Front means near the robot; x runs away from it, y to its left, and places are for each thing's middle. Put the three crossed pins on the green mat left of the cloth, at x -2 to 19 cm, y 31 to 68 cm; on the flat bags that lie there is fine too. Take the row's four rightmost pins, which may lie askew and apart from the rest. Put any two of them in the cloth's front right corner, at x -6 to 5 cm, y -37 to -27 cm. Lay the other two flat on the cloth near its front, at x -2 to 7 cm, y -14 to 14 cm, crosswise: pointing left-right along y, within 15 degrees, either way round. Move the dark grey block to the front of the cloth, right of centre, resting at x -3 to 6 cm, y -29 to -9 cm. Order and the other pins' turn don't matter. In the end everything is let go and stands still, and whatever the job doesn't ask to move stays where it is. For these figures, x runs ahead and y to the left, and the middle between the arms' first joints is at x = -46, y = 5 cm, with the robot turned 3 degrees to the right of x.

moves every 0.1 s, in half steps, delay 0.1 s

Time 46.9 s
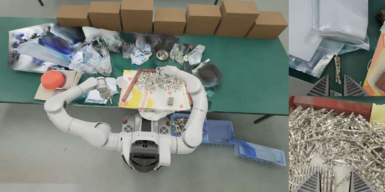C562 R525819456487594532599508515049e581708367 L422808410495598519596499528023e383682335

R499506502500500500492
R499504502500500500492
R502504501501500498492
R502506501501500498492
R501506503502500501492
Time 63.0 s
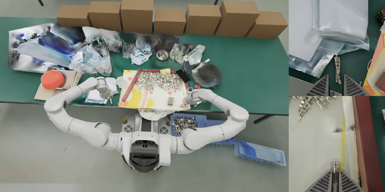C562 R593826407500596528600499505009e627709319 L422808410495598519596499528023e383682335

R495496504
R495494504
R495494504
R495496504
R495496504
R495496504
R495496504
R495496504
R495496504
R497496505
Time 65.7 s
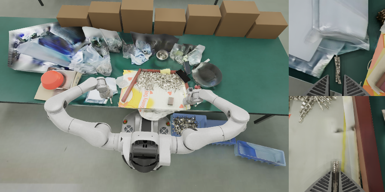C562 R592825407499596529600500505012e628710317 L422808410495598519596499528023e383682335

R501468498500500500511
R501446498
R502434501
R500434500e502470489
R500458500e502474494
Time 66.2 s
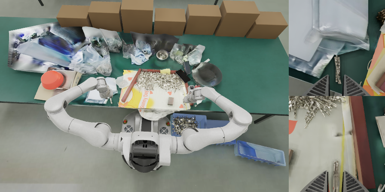C562 R592815406498596527600500504025e628708315 L422808410495598519596499528023e383682335

R502474511
hold
R502504494
R503504492
R501504491
R501504491
R502504494
R502504494
R502504494
R502504494
R503504492
R500502493
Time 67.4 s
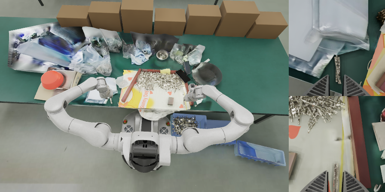C562 R592812408499596529600500505025e628705316 L422808410495598519596499528023e383682335

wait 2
R503500502e499500502
R512500515499500497500e496492517
R517498536500502493500e491480539
R514496558499502490500e481472564
R504496580501500488500e469470585
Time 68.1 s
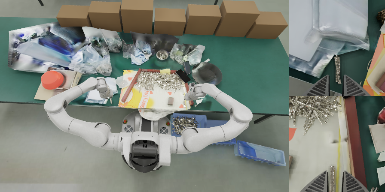C562 R595811414503596528600496504025e625702323 L422808410495598519596499528023e383682335

R483500594501498491500e456474598
R448504607502496494500e442484608
R411510611504494498500e424498613
R372522605504492501500e412510610
R337530596504490505500e402524603
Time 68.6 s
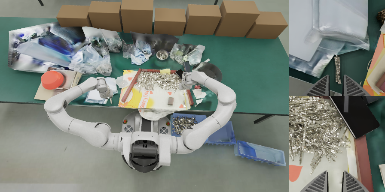C562 R582810438506595531600492505025e613699345 L422808410495598519596499528023e383682335

R312536579502488511500e396536591
R302540555502490516500e397542575
R308538535502492516500e404544556
R329532518500492514500e415542541
R364526505499494512500e433534528
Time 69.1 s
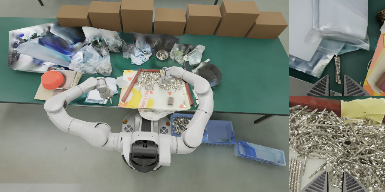C562 R533818454491594533599505513025e589706364 L422808410495598519596499528023e383682335

R415518501500496507500e458522515
R462508499e481512507
R487500501
R496500502
hold
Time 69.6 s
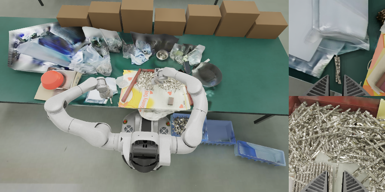C562 R522820454488594533599508515025e582710367 L422808410495598519596499528023e383682335

hold
R498498503
R498498503
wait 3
R502502501
R502504501
R502504501
R501504503
R501506503
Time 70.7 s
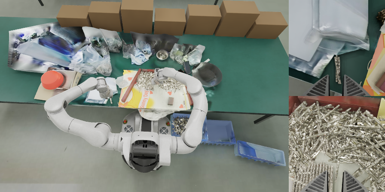C562 R522821454488594533599508515025e582711367 L422808410495598519596499528023e383682335

R501506503
hold
R500504500
R500506500
R500506500
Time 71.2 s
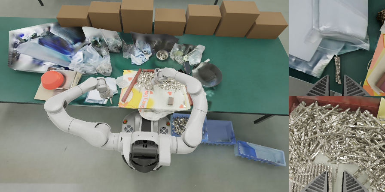C562 R522822455488594533599508515025e581711367 L422808410495598519596499528023e383682335

R502506501
R502506501
R502508501500498500500
R502506501
R504506498
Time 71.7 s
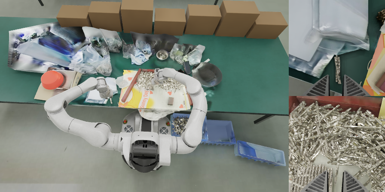C562 R522822455487593533599508515025e581712367 L422808410495598519596499528023e383682335

R503508495
R503510495
R503510495
R502510497
R503510499
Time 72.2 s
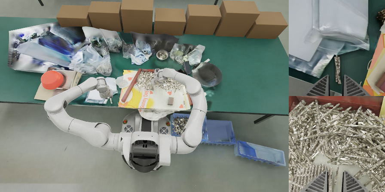C562 R522823455487593533598508515025e581713367 L422808410495598519596499528023e383682335

R503510499
R504508498
R504508498
R504508498
R504508498
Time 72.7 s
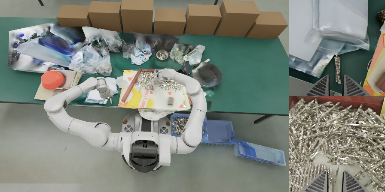C562 R522825455487593533598508515025e581713367 L422808410495598519596499528023e383682335

R504506498
R503506499
R503508499
R504508498
R506508499
R504508498
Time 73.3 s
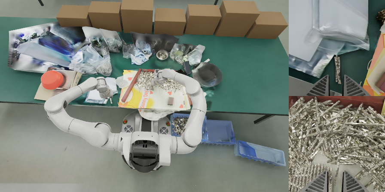C562 R522825455487593533598508515025e581714367 L422808410495598519596499528023e383682335

R500500500
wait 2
R502502497
R502502497
R502502497
R502502497
R503504495
R504506491
R503508488
R506508487
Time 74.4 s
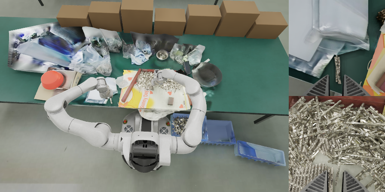C562 R521826455487593533598508515026e581714367 L422808410495598519596499528023e383682335

R507508486
R510508485
R514508483
R517508482
R518508483
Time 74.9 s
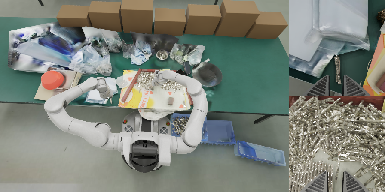C562 R522826453486593534598509515026e583713366 L422808410495598519596499528023e383682335

R520508485
R523508484
R523508484
R524508485
R526508486
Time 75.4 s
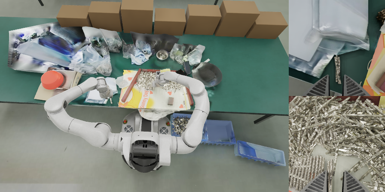C562 R524826451486593533598510516027e586712365 L422808410495598519596499528023e383682335

R522502488
R517496489
R507494497497498493500
R497494505494498491500
R490492508494498491500
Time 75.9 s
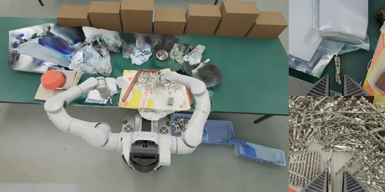C562 R526825450489594532599507516027e586711365 L422808410495598519596499528023e383682335

R484494509496498492500
R483498508496500492500
R484500506496502492500
R487502506
R489504505
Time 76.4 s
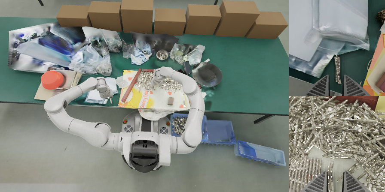C562 R524824453496596529599499515027e576712369 L422808410495598519596499528023e383682335

R492504504
R492504502
R494506498
R496508495
R499508494
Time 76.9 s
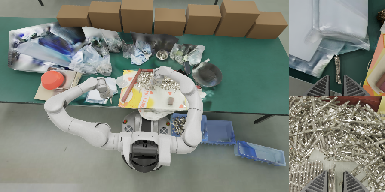C562 R523825454496596529599500515027e573714369 L422808410495598519596499528023e383682335

R499506494
R501506496
R501506496
R502504497
R504504498
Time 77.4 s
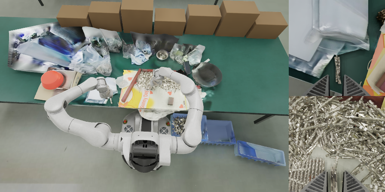C562 R523826452495596528599500515027e574714369 L422808410495598519596499528023e383682335

R504504498
R504504498
R505504496
R507504497
R507504497
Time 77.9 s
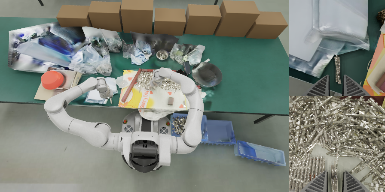C562 R523826452495596528599501515027e575714369 L422808410495598519596499528023e383682335

R506504494
R506504494
R507504493
R507506490
R506506492
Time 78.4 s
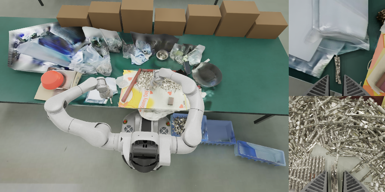C562 R523826451495596529599501515027e576714369 L422808410495598519596499528023e383682335

R506506492
R506506492
R506506492
R506506492
R506506492
R506506492
R506506492
R506506492
R506504492498498499495
R506502492498498499495
R504494493498498499492
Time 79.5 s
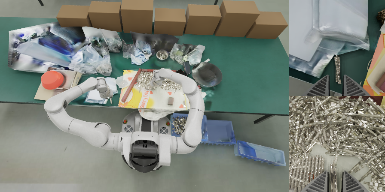C562 R523826451495596529599500515022e577713368 L422808410495598519596499528023e383682335

R503486495498498499492
R503476492498484499492
R502470487500470500494
R504468486500464500495
R504468486498464499495
